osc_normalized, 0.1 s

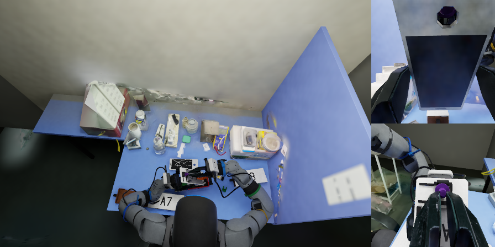R 210 23 257, -21 98 -7, 98 21 1, 6. L 210 24 201, 18 -84 52, -98 -21 0, 64. Camera 6 42 1026, 50 2 -87, 8 -100 2

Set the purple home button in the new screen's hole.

[0.005, 0.001, 0.001, -0.004, -0.002, -0.001, 0.97, 0.000, 0.000, 0.000, 0.000, 0.000, 0.000, -0.28]
